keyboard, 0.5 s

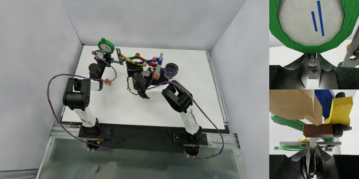R -42 744 599, -17 -5 98, -3 100 5, 12. L -180 723 655, 27 -17 95, 96 -7 -29, 15. Camera 930, 0 88 47, 100 0 0

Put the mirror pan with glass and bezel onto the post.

R> x12 L> d2 f8 x15
